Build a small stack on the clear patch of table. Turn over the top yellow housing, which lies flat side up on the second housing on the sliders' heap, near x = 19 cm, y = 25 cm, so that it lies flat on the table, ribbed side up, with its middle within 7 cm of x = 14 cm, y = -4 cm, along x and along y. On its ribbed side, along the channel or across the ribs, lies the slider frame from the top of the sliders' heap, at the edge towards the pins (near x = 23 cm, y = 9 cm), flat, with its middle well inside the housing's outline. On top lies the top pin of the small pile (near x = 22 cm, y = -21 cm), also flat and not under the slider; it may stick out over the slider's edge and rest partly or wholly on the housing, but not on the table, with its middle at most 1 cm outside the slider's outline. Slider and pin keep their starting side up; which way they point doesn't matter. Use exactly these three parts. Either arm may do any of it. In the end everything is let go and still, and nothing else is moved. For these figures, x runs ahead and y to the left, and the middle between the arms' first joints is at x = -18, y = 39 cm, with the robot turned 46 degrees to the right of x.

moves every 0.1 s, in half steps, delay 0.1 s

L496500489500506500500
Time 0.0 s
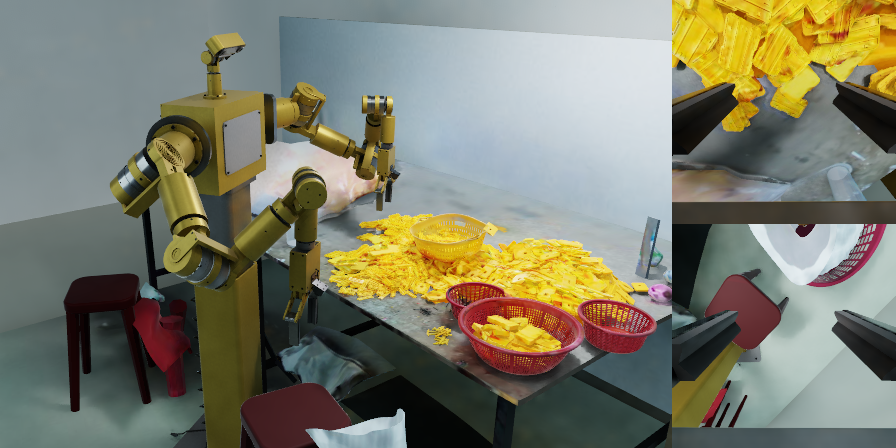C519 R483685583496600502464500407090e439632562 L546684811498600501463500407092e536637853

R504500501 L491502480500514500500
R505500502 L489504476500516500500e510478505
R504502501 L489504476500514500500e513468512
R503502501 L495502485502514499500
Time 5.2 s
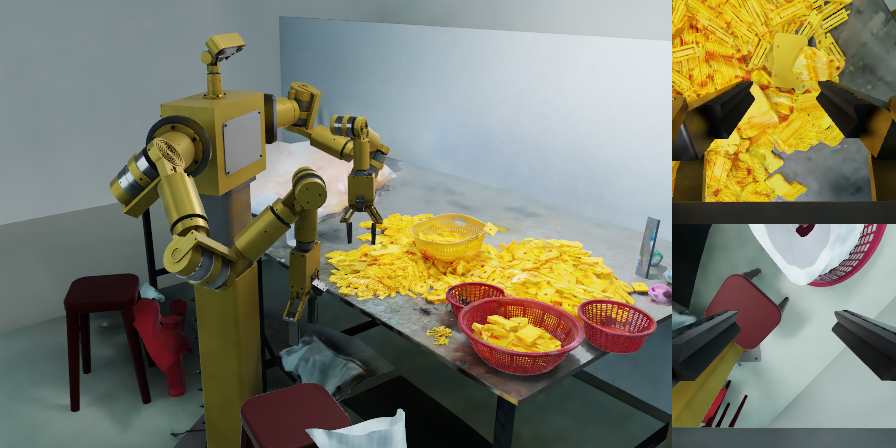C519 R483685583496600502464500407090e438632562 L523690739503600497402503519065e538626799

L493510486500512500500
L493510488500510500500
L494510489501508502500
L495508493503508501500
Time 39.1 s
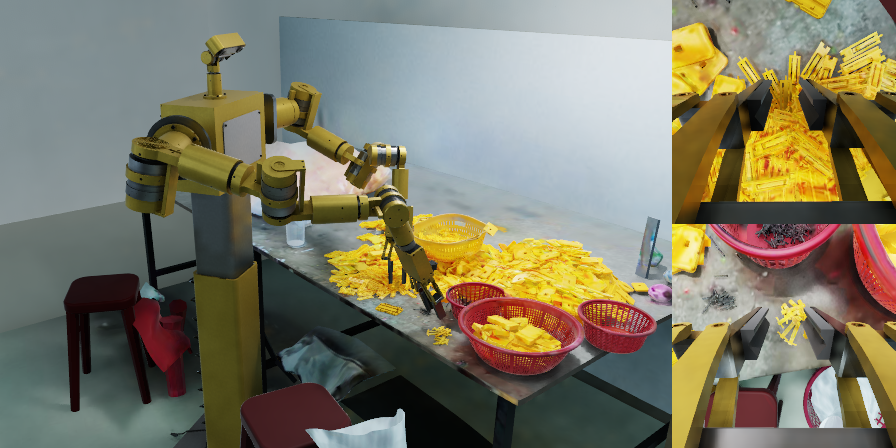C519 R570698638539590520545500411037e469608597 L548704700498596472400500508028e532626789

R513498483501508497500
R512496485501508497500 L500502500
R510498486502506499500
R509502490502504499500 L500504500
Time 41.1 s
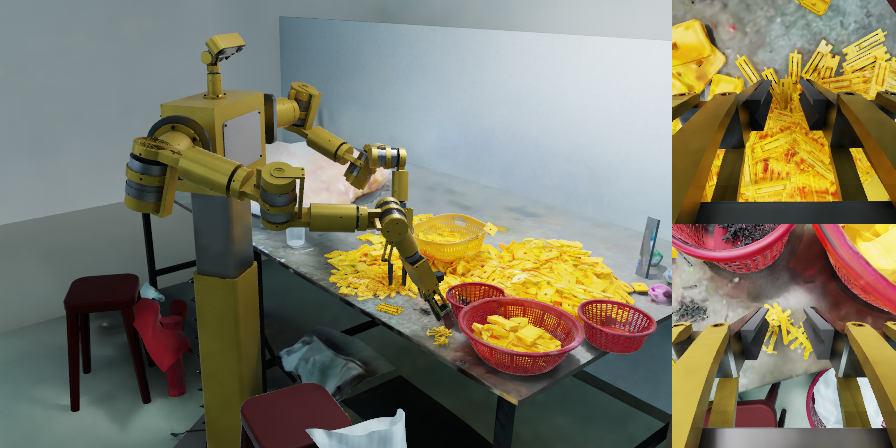C519 R575702633543588518537501407037e469611596 L548706700498596472400500508028e532627789

R500506500
R500504500 L500502500
R500504500
R501506502
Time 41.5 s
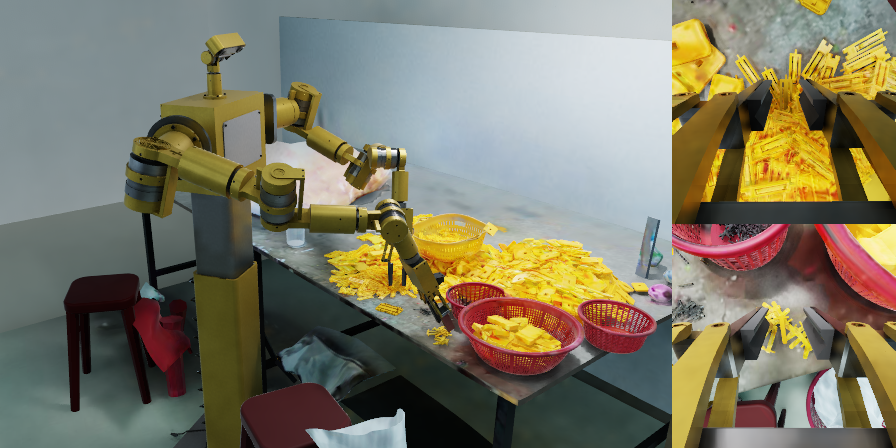C519 R575703632543588518537501407037e468611597 L548706700498596472400500508028e532627789

R500504500
R498502501
hold
hold
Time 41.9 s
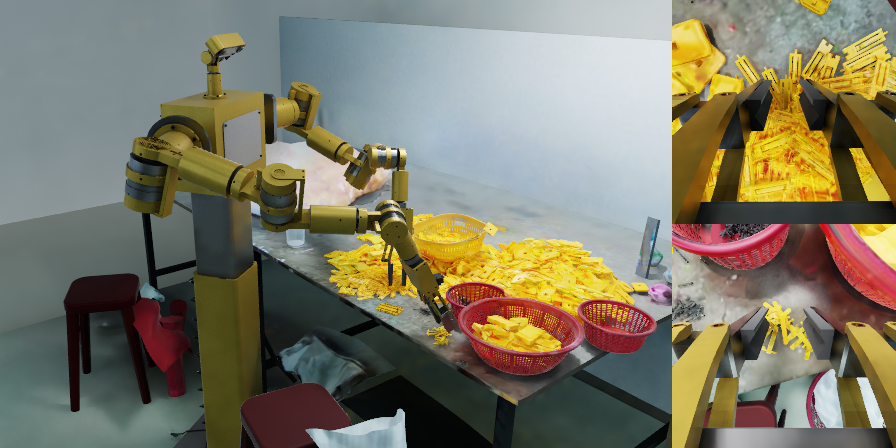C519 R575703633543588518537501407037e469612597 L548706700498596472400500508028e532627789

hold
L500502500500500500495
L500502500500500500495
L500502500500502500495
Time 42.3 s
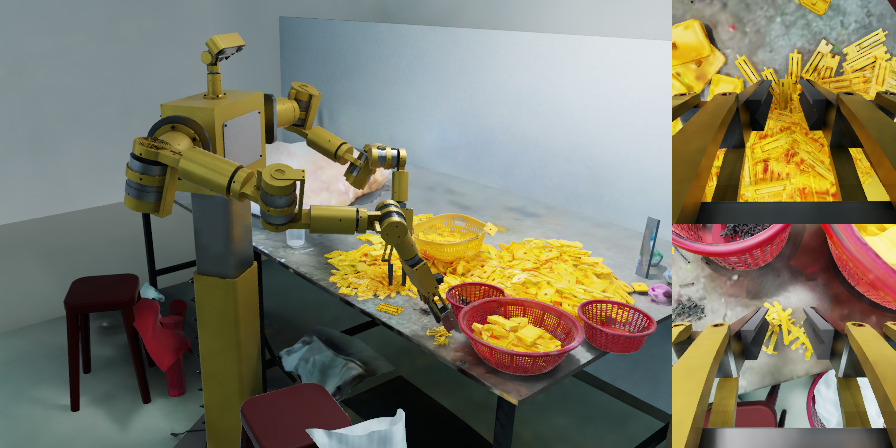C519 R575703633543588518537501407037e468612597 L548706699498596472400500508026e532627789

L500500500500500500494
L500500500500500500495
L500500500500500500494
L502500499500500500494
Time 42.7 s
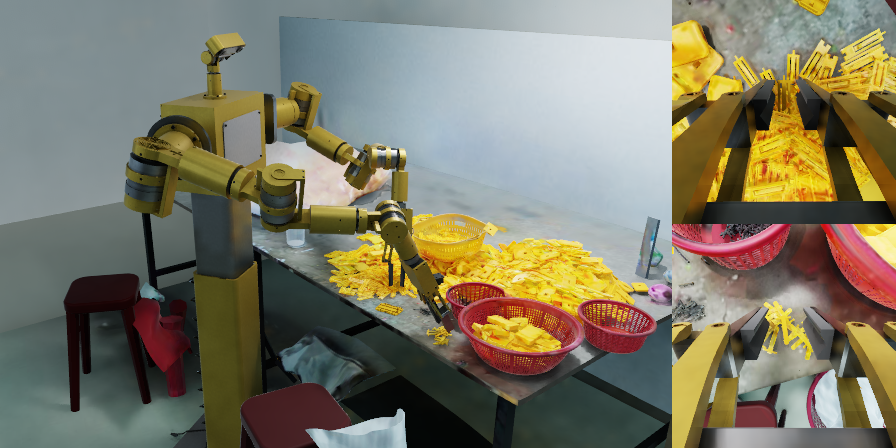C519 R575703633543588518537501407037e468612597 L548706699497596472400500509022e532627789

L502500499500500500495
L500500500500500500494
L500500500500500500495
L502500499500500500494
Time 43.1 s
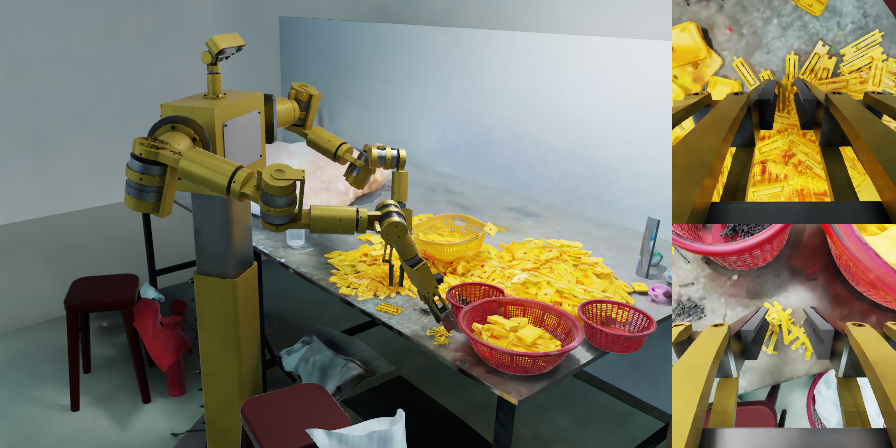C519 R575703633543588518537501407037e468612597 L548706699497596472400500509016e532627789

L502500499499500498494
L502500499499500498495
L501502502500500500495
hold
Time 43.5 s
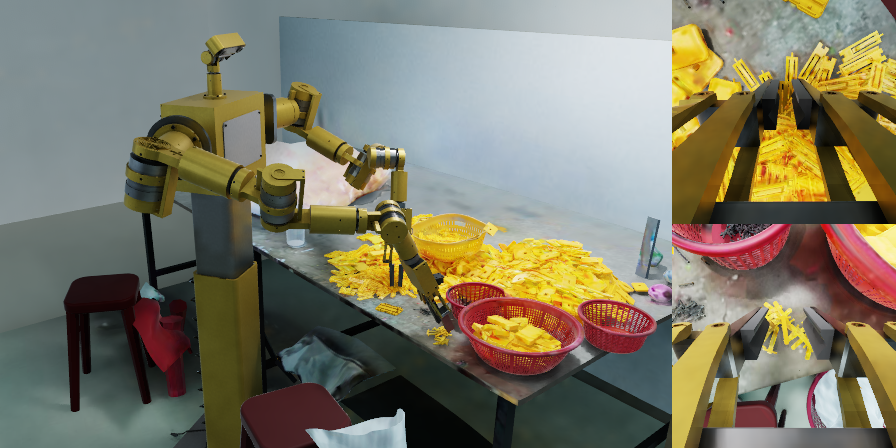C519 R575703633543588518537501407037e468612597 L548706699498596472400500509013e532627789

hold
L503502501500500500507
hold
hold
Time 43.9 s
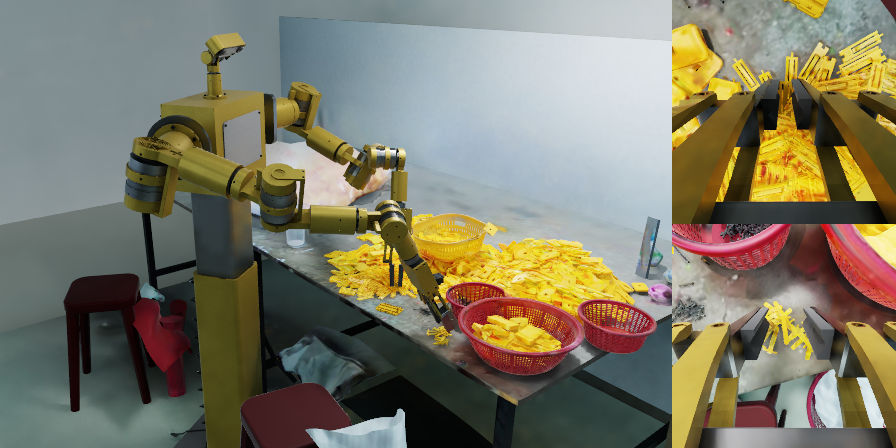C519 R575703633543588518537501407037e468612597 L548706699497596472400500510013e532627789

hold
L501488502
L501478502
L502482499
L502482493
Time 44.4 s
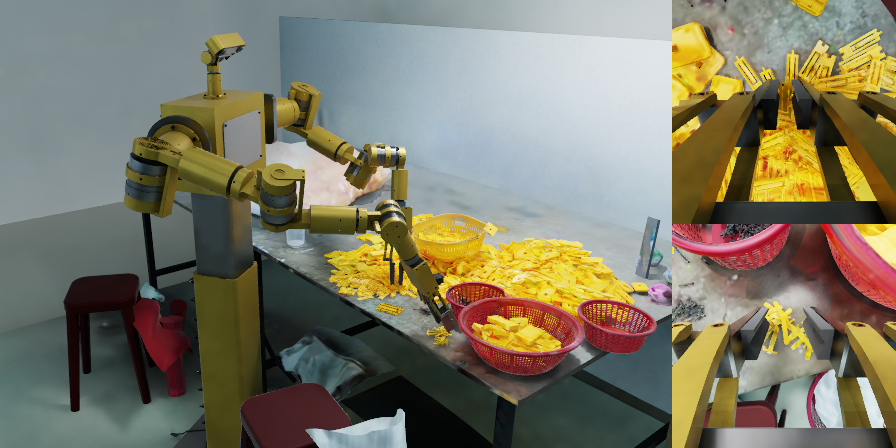C519 R575703633543588518537501407037e468612597 L548704700498596472400501510013e532626789

L498478488498498501500
L498480488
L494492483496500499500
L491498476492500501500
